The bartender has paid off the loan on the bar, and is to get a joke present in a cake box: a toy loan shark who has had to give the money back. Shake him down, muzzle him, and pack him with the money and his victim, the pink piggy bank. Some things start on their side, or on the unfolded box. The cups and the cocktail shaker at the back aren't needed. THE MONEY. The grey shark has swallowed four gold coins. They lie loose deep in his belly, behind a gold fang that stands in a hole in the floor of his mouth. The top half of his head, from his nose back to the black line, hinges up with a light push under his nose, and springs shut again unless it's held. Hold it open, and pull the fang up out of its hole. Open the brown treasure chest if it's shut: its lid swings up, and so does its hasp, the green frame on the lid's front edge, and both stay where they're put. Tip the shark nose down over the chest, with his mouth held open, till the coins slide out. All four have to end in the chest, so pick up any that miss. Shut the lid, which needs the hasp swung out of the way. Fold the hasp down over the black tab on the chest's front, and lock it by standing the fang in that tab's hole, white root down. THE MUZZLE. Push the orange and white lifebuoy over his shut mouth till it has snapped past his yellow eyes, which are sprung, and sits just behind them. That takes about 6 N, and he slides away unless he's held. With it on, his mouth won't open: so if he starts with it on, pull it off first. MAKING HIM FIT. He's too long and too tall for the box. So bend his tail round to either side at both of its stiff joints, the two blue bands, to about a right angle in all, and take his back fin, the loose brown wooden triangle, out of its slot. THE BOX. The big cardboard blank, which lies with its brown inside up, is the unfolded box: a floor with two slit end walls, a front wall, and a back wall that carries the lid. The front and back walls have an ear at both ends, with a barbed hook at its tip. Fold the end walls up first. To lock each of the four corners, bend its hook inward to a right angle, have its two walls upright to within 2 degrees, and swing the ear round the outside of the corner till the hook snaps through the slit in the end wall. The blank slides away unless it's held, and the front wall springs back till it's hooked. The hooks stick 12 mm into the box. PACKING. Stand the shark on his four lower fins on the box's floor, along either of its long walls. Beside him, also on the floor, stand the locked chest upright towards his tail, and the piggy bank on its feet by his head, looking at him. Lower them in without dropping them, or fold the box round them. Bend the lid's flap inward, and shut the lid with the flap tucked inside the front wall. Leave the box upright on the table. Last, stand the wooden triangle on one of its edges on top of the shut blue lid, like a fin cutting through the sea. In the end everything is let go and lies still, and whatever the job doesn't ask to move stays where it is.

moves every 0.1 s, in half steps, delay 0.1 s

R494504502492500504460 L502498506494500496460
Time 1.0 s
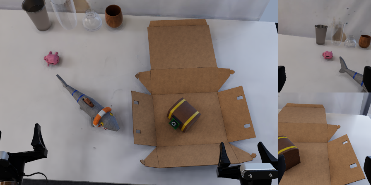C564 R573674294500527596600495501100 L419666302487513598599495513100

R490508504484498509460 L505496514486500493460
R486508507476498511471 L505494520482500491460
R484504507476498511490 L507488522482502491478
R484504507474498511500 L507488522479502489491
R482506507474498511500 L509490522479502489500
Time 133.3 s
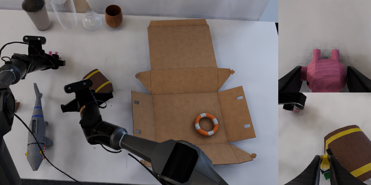C564 R455695346473557578594499533011 L416710387509578562599498489056

L496472508
L496472508
L498480508
L498486506
L498490508
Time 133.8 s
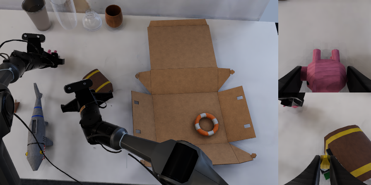C564 R455695346473557578594499533011 L416708387509578561599498488056

L496490508
L496490508
L496490508
L496490508
L498490508
L498490508
L496490508
L496490508
L496490508
L498490508
L496490508
L496490508
L496490508
L498490508
L498490508
L496490508
L496490508
L496490508
L496490508
L496490508
L498492506
L496492506
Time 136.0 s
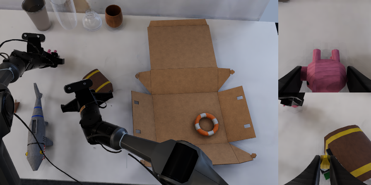C564 R455695346473557578594499533011 L416707388509578562599499488056

L496492506
R500502502 L498492506500490492490
R498506502 L498490504495478480490
R498506502 L498490502493472472490
R496504502 L500492502491470468490
R496500504 L498494502491468468490
R496498504 L496494502491468468490
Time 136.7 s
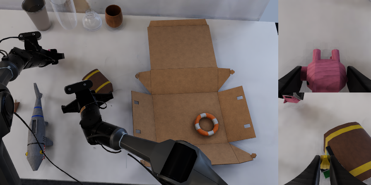C564 R455697346474558577594498533011 L417706388512580559598482504056

R496496504 L496498500491468468490
R494496504 L496500500489468468490
R494496504 L496502500489468468490
R494498504 L496502502489468468490
R494498504 L496506500487468469490
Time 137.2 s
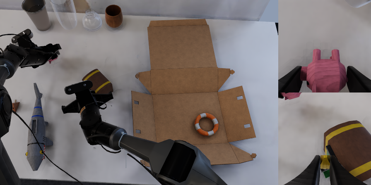C564 R455698346474558577594498533011 L417704387517581557588461528056

R494498506 L496508500487468469490
R494500506 L496508498485468469490
R494502504 L494508498485468469490
R496504506 L496508498485468469490
R496504506 L496508498485468469490
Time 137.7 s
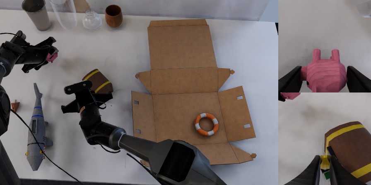C564 R454698347474558578594498533011 L417703387523581553568447551056

R496508504 L496508500483466469490
R496510504 L496508500483466469490
R496512504 L498508500483466469490
R496514502 L496508498483468471490
R496512502 L496508500481468471490
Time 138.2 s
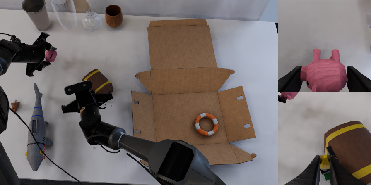C564 R454699347474557578594498533011 L417703386529581550541442571056

R496510502 L496508500481468471490
R498510500 L498508500481466471490
R498504500 L498510498481468471490
R496502500 L496510498479468471490
R496502502 L496510498479468471490
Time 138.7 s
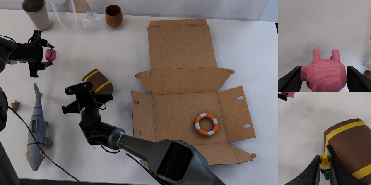C564 R454700347474557578595498532011 L417703386534581547511447584056

R496502502 L498508498479466471490
L498508498477466471490
L498508500477468471490
L498508498477468471490
L498508498477468471490
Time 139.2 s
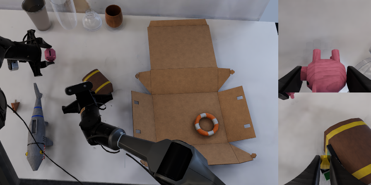C564 R454701347474557578595498533011 L417702385541580544478462590056

L498508498477468471490
L500508498475466471490
L500508498475466471490
L500508498475468471490
L500508498475468471490
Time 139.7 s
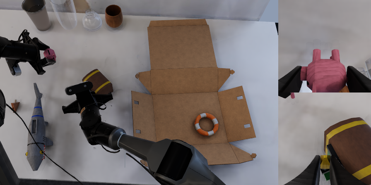C564 R454701348474557578594499533011 L417702385546579541455481587056

L500518500477470473490
L500526500479472475490
L498526500485480483490
L498526500492490490490
L498526500496496496490
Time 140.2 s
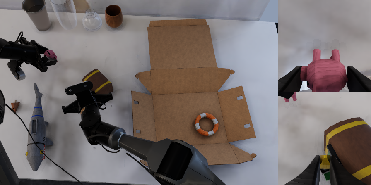C564 R454701348474557578594499533011 L417703385551577540438500578056

L498530500
L498532500
L498534500
L496530500
L496526500
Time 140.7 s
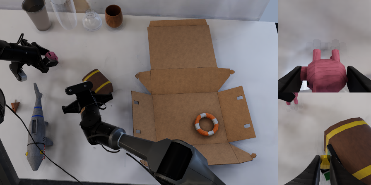C564 R454701348474557578594499533011 L418706384552576539438503578056

L496522500
L496518500
L498518498
L498516498
L498514498
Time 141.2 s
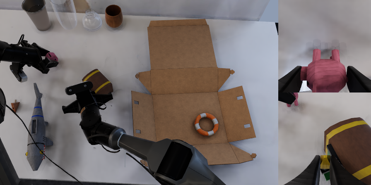C564 R454701348474557578594499533011 L418707385551576539437502578056

L498512500
L498510500
L498510500
L498512500
L498510500
L498510500
L498510500
L498510500
L498510500
L498510500
L500506500
hold
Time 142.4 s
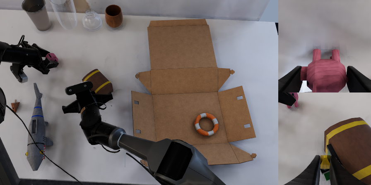C564 R454701348474557578594499533011 L417708385551577539437502577056

hold
hold
R500500500500500500514 L500502498500500500525
R500500498500500500506 L500502498500500500525
L500502500500500500516
R504502500
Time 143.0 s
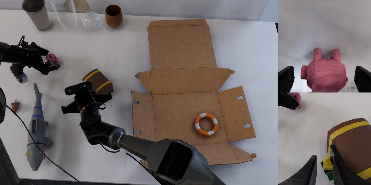C564 R453701347472557577594499534018 L417709385551577539437503577078

hold
R504502500
R504502500
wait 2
R504490498 L490484490
R506478494 L479468481
R506468494 L467448469
R506464492 L458428462
R506478492 L471442467
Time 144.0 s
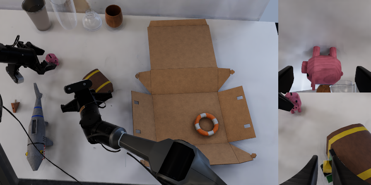C564 R454697347472557578594500534017 L414705383551576540436502577079

R528472489 L485466477
R549464486 L497486486
R550466488 L504494490
R530478495 L506494490
R510492498 L504494490
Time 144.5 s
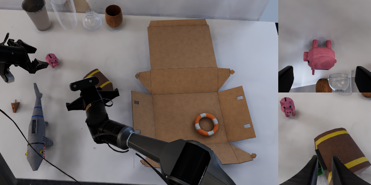C564 R461690346474557578595498532017 L410700380551576541436501577079

R530510489490498498540 L506494490498508508500
R555516480484498497540 L508494492501514516500
R575520477478500497540 L510492494503520522500
R553514484482500499540 L508490496505516518500
R553516482482500497535 L506486500507516520500
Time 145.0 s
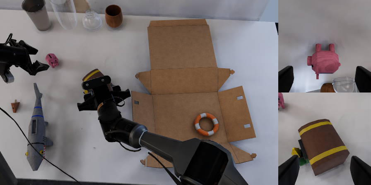C564 R471690344476563574595499531073 L411701379548579537440499580079

R561518477480498497518 L502484502509518524500
R575520473476500495505 L504486502509520526500
R553516480482500499500 L502488502509516520500
R553516480482500499500 L502488502509514522500
R559518475480500497500 L502488502509516524500
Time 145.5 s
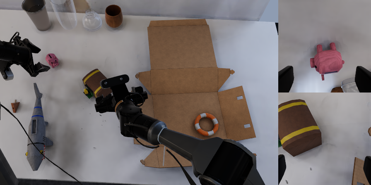C564 R484693341480572566596500529099 L412700379543583535450489586079

R573520473476500495500 L504490502509520526500
R551514480482500497500 L502490500507516520500
R551514480482498499500 L502492498507516520500
R559516475482500499500 L502492498507516524500
R575518473478500497500 L502490500507518528500
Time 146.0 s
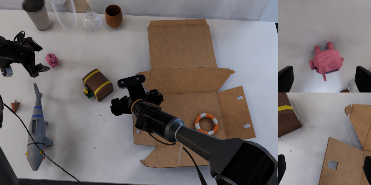C564 R499695337484582555596501527099 L412700379535587535463479590079

R551514480484500499500 L502490500507514520500
R551514480484500499500 L502490500507516520500
R561514477482500497500 L502490500507518522500
R577518475478502495500 L502490500507520526500
R557516477482502497500 L502490500507516522500
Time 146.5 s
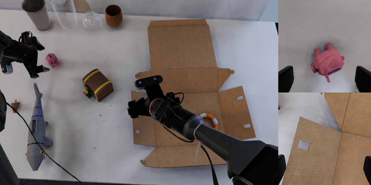C564 R511697335486587547597502526099 L413700379528590534475472593079

R557516475480502497500 L502490502505516522500
R565516473480502495500 L500490502505518524500
R579518471476502495500 L502488502507520526500
R557516475482500497500 L500486502507516520500
R557516475482500497500 L500486502507516520500
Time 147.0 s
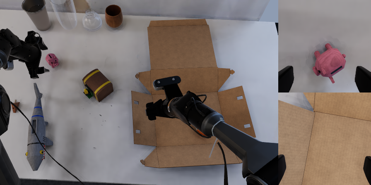C564 R526699331490593535597502523099 L414700379519592534490468594079

R563516473480502497500 L502488502505518522500
R577518471476502495500 L504488502505520526500
R555514476480502497500 L502488502505516522500
R553514474480502497500 L500488502505516522500
R561514473480502497500 L500488502505518524500
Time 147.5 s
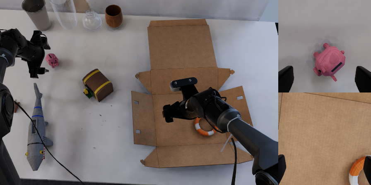C564 R539701328494597524598501521099 L415700379512593534504466594079

R577516471478504495500 L502486502505522526500
R555514474482502497500 L500486502503516520500
R549514474482502497500 L500486502503516520500
R545512476484502499500 L498486502503514518500
R547512476484502499500 L500486504503516518500
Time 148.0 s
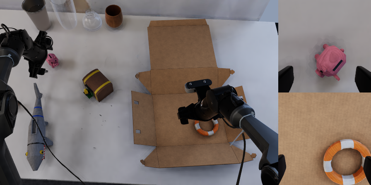C564 R552702325498599513598500519099 L416701379504594533518467593079

R541512478484502499500 L500484504505514516500
R531512479486500499500 L500484504505512516500
R523512481488500501500 L500484504505510514500
R513512485490500500500 L498486504504508510500
R506510490492500500500 L500486504503514518500
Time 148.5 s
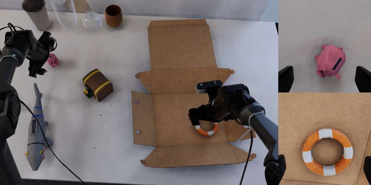C564 R561703323500600507598499518099 L416700379499594533528469591079

R498510490494500502500 L502486504501524528500
R496510492 L506486504500530536500
R496510494 L506484504500534540500
R496510494 L504484504500534540500
R496508494 L504486502498534540500
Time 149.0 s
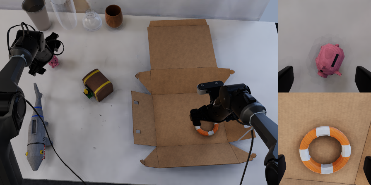C564 R561703322500600506598499518099 L417700380488594533547476585079

R496508492 L504486502498532540500
R496510492 L504486502498532540500
R496510494 L502488502496532540500
R496508494 L502488502496534540500
R496508492 L500490502497522530500
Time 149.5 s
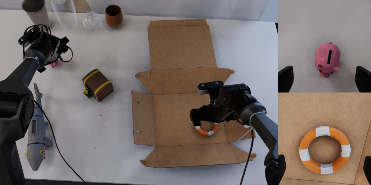C564 R561703322500600506598499518099 L419699380472589535569493572079

R496510492 L498492498499512518500
R494510494 L496492498500504508500
R494508494 L494494498
R494508492 L496492500
R494510492 L496492500
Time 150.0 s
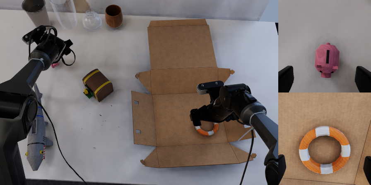C564 R561703322500600506598499518099 L419699380467587537575500566079

R494510494 L496492500
R494508494 L496492500
R494508492 L496492500
R494510492 L496492500
R494510494 L496494500
R494508494 L498494500
R494508492 L498494498
R494510492 L498496498
R494510494 L498496498
R494508494 L498496498
R494508492 L500494500
R494508494 L500494500
R494510494 L500494500
R494510494 L498494500
R494508494 L500494500
R494508492 L500494500
R494510492 L500494500
R494510494 L500494500
R494510494 L500494500
R494510492 L500496500
R496508492
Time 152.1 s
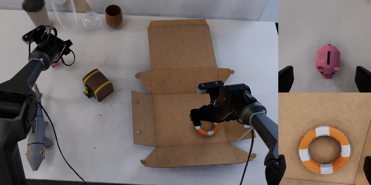C564 R561703322500600506598499518099 L419699381467587537575501566079

R496508492
R494510492
R494510494
R494508494
R494508494
R494508494
R494510494
R494508494
R494508494
R494510494
R494508494
R494508494
R494510494
R494508494
R494508494
R494508494
R494508494
R494508494
R496508494
R498506494
R498504496
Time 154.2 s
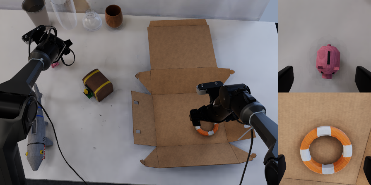C564 R561704322499600505598500518099 L419698380466587537575501566079

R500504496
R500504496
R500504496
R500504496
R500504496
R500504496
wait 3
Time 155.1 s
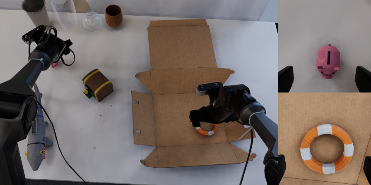C564 R561704321499600504598500518099 L419698380466587537575501566079

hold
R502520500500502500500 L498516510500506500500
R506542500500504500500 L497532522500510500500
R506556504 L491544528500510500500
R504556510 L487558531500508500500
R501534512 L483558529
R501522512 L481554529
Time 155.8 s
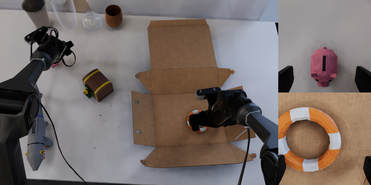C564 R562711320499600502598501518099 L418704384468587538578501563079

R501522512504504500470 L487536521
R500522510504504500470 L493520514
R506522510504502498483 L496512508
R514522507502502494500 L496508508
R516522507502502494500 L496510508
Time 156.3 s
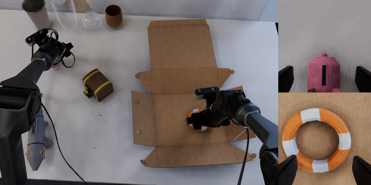C564 R559711320496600503599503517069 L417709386468587538578501563079

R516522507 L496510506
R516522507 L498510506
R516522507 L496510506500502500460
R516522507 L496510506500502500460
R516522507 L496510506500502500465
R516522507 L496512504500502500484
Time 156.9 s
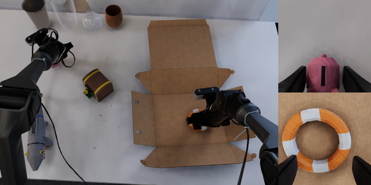C564 R559711320497600503599503517069 L417708386468587538578501563043

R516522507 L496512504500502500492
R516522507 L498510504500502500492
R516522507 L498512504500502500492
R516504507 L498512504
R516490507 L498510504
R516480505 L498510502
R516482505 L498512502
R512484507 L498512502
